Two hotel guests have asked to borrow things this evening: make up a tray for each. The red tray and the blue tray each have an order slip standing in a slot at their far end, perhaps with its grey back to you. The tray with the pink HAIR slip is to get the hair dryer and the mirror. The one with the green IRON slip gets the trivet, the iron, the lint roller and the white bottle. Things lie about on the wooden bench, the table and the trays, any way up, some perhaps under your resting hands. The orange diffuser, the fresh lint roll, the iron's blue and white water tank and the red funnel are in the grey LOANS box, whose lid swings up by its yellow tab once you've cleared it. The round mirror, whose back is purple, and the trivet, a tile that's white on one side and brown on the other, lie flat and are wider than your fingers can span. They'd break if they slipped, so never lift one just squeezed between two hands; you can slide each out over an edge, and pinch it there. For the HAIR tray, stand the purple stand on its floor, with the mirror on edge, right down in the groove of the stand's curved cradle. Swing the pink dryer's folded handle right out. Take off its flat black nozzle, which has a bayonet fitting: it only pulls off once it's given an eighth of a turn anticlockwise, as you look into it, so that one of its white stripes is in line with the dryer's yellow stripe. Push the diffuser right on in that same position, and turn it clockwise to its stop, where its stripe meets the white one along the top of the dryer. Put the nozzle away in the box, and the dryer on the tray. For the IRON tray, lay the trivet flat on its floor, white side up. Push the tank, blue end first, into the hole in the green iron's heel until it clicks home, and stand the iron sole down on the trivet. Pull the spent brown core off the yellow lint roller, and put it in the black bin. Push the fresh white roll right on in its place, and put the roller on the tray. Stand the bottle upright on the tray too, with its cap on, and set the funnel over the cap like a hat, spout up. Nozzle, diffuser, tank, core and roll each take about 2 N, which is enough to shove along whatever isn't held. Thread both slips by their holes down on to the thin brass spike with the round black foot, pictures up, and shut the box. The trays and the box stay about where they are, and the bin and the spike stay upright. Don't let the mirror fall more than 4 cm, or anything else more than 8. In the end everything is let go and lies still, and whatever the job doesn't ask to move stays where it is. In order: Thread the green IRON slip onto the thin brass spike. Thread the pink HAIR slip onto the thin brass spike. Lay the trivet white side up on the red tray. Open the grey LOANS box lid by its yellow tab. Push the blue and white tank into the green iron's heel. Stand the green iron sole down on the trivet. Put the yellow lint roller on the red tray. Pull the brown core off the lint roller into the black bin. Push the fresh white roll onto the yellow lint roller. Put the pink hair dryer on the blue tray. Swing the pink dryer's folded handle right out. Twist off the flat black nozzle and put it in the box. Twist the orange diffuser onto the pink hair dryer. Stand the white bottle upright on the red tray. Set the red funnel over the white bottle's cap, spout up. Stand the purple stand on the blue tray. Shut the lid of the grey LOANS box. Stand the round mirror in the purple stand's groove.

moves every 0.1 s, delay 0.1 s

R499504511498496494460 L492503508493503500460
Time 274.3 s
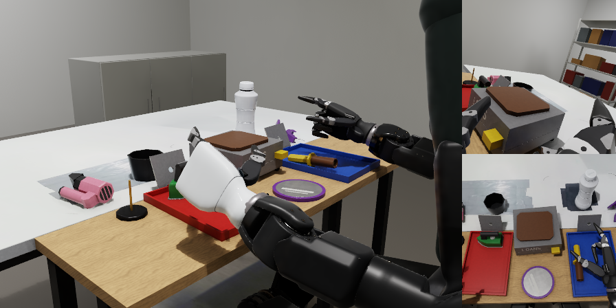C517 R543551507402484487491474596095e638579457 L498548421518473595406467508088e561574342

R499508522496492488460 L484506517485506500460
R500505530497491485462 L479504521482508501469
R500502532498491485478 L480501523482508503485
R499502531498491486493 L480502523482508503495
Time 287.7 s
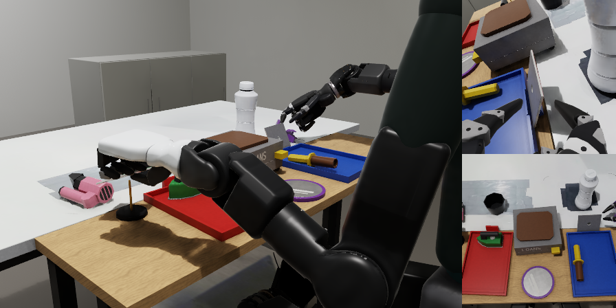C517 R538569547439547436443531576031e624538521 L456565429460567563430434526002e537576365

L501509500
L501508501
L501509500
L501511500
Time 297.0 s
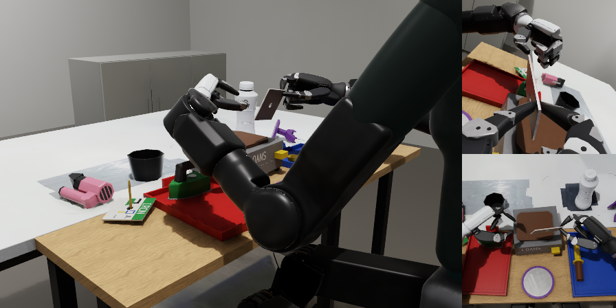C517 R528540497422516440440457567001e636562501 L505539474580516557451463579028e518566389

L505495505501504498500
L506496505501504498500
L507497506501504498500
L506497506501504498500
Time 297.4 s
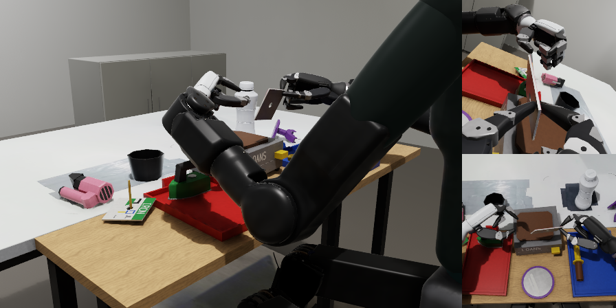C517 R528540497422516440440457567001e636562501 L506537476583513555453463580028e517565391

L505497504500503499500
L503498501
hold
hold
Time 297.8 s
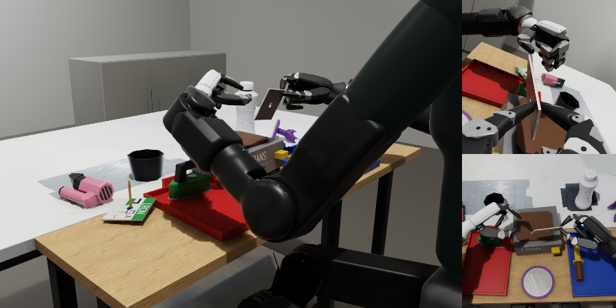C517 R528540497422516440440457567001e636562501 L507537477584511553454463581028e517564393

hold
L511503506
L518504511499501499500
L520505513
L515503510
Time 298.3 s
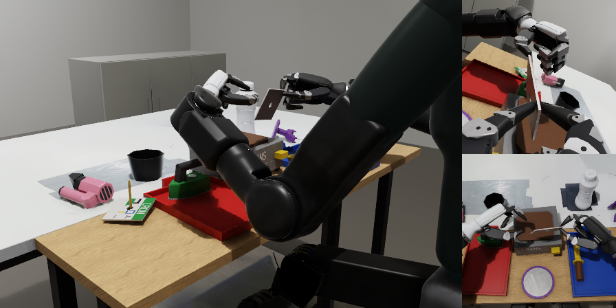C517 R528540497422516440440457567001e636562501 L511537480585512551456463582028e519565394

L512503508
L510503506
L508503505
L504502503
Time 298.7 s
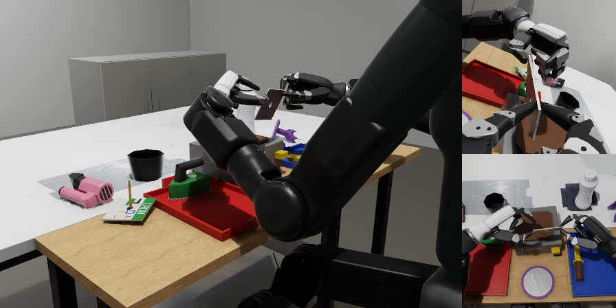C517 R528540497422516440440457567001e636562501 L516538483585511551456463582028e522566397

L504502503
L505502504
L506503504
L506503504
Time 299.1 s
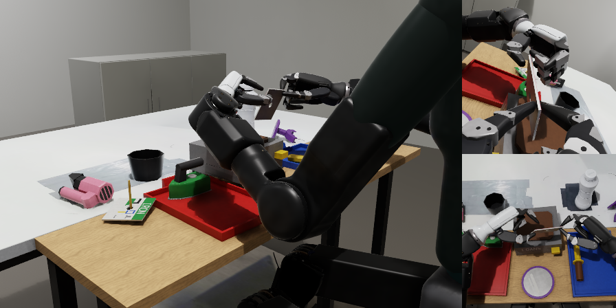C517 R528540497422516440440457567001e636562501 L518538484585511551456463582028e524567397

L503502502
hold
hold
L499502500
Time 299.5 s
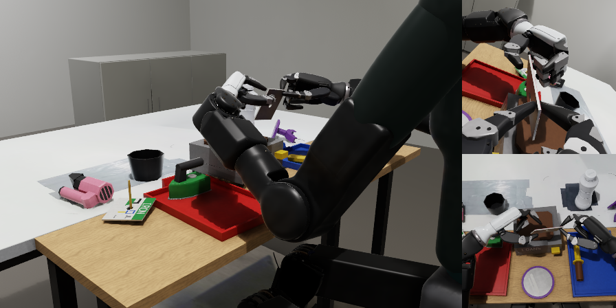C517 R528540497422516440440457567001e636562501 L520538485585511551456463582028e525567398

hold
hold
hold
L500500501500500500469
L500500500500500500469
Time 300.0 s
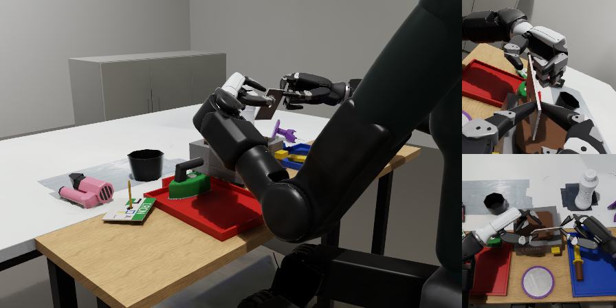C517 R528540497422516440440457567001e636562501 L519539485585511551455464582019e525567398

L500500500500500500495
hold
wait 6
R500500500500500500530
R500500500500500500530
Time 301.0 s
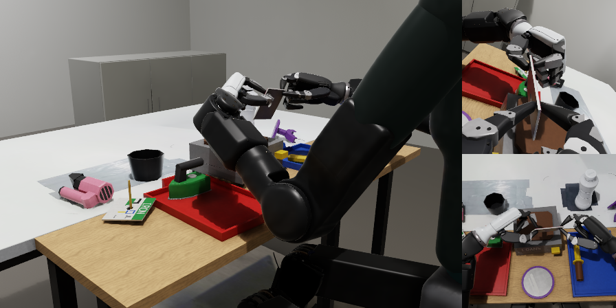C517 R528540497421515440440457567005e636562501 L519539485585511551456464582002e525567398

R500500500500500500516
R500500500500500500505
hold
hold
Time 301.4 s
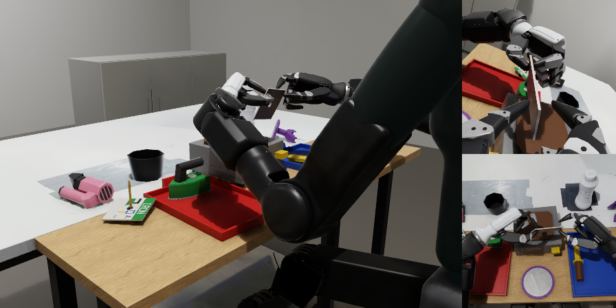C517 R528540497421515440440457567023e636562501 L519539485585511551456464582002e525567397

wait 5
R509499507 L499495486499497504500
R518497514 L499491472498493508500
R519498517 L499491469499493509500
R507505512507500496500 L493496468498491511500
R495509506513499493500 L488500466496489513500
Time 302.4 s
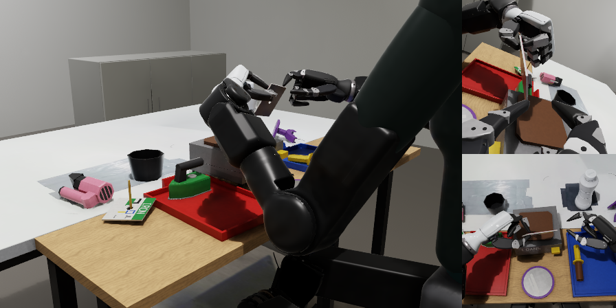C517 R533539502421516440440456567023e639561503 L520535476579520558452461579002e525569391

R494505504510499495500 L491500476498493508500
R488501502511499495500 L489502477498492509500
R483508500515499492500 L485502473496489512500
R477507497518498492500 L481503469496488514500
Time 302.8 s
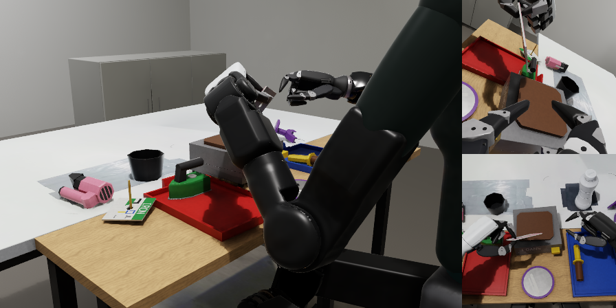C517 R530543502424532443435451558023e638557508 L515535467567532567448456573002e524570382

R475505497518498492500 L478505470496488515500
R473504496518498492500 L477507471496487514500
R472504496518498492500 L476507472497487514500e505502476
R471503494518498492500 L475508474497488514500e508502478
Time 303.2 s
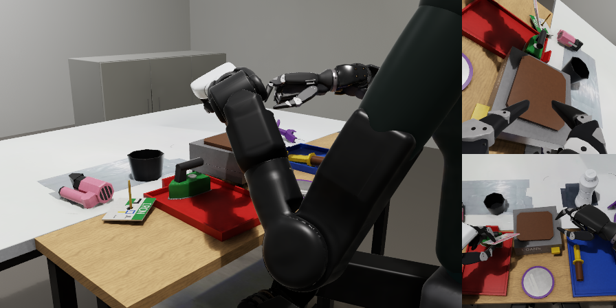C517 R522548501431555453427447544023e629551513 L506537456546547575445449566002e523570371

R471503493518498493500 L475509475497488514500
R471502493517497493500 L473511477496488514500
R471503493517497492500 L472512478496488514500
R480498495511499496500e474492497 L484507486498493508500
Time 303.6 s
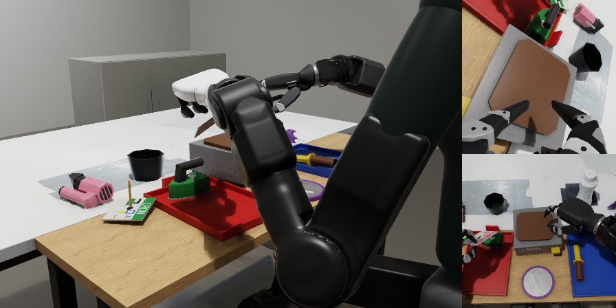C517 R512553499441574467419448529024e618544515 L495541447522558579445441559002e526571363

R480497494510499497500e474494494 L483509487498493508500
R477505493513498494500 L475512486497490512500
R482505492509498495500 L482510489498493507500
R482500493508499497500 L482511490498494507500
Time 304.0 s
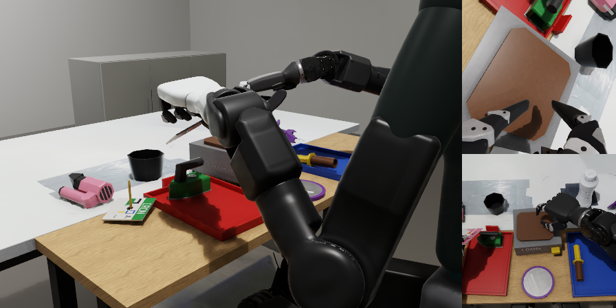C517 R505556498448583479415451518024e608540514 L487544442504562578446435554002e528571359

R482507497510499496500 L474513489497491511500
R486507496508499497500e481500490 L479512491498493507500
R492506496503499499500e490507489 L480514494498494507500
R496510494 L473516494498491510500e502498491
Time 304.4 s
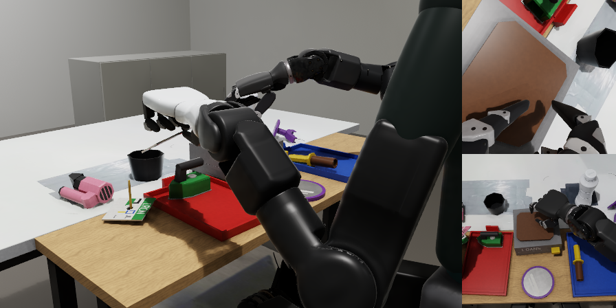C517 R500558498451587488413453512024e601538513 L478548438487564576450430550002e530571356

R499513498 L478516496498493507500e500497490
R500509499 L481519498497495505500
R500504499 L479516499498495506500
R500502499 L483514501499496504500
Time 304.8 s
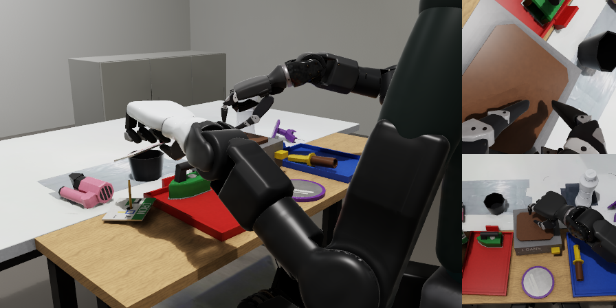C517 R499561497452587487413453512024e601540511 L468554436471563572453425546002e531571355

Re499507494 L489513503e495497497
Re499508493 L493512504500500501500e494496495
R500502498 L493511503499499502500
R501502499 L494508501
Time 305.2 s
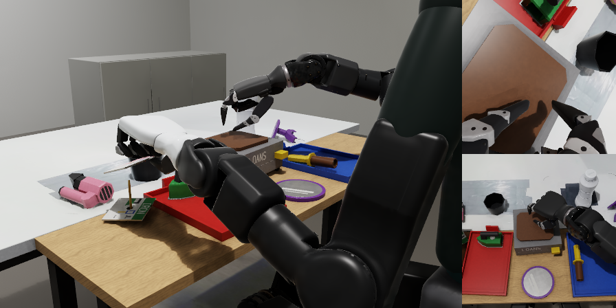C517 R499561497451586488413452512024e600542510 L464560437468563571453424546002e531571354

L497504502
L499503502
L500504502e497498496
L500506502e497497495
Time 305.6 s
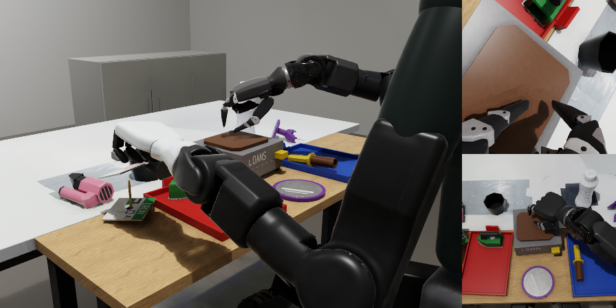C517 R499561497452587487413453512024e600542509 L462562437466563570453424545002e530571354

L500507500
Re498505495 L500505500
Re498505495 L500503499
R499501498
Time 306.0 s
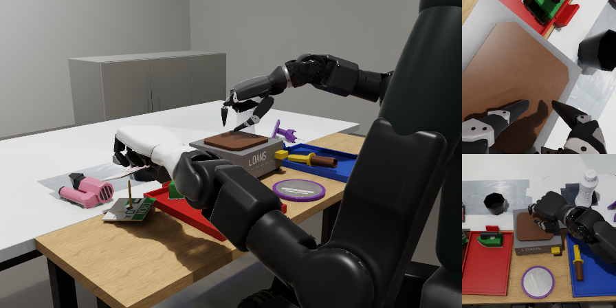C517 R499561497451587488413453512024e600543509 L462564437466562571454424545002e530571354

hold
hold
hold
hold
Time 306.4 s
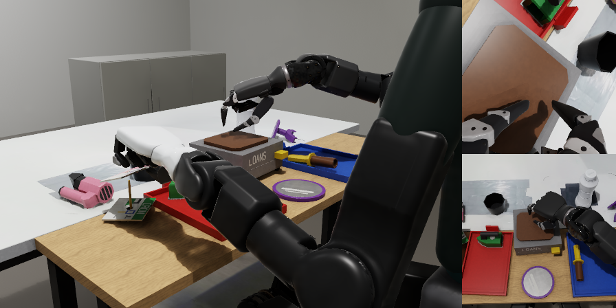C517 R499561497451586487413453512024e600543508 L462564437466562571454424545002e530571353

hold
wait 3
L501504501
L501509501500500501500
L501511501500500502500
